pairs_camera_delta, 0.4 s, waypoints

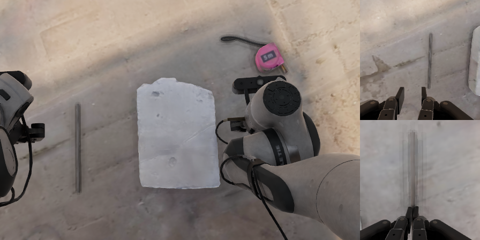R 186 22 1160, 0 17 99, 100 -7 1, 7. L -319 37 913, 0 16 99, 100 -5 0, 31. Camera 1180, 0 -16 -99

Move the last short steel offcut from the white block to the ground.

R: position x=+3 y=-1 z=+12 rotation rx=+0.6 ry=+0.3 rz=+1.2 grip=-7 | L: position x=+0 y=-1 z=+1 rotation rx=-0.2 ry=-0.1 rz=+0.0 grip=-1
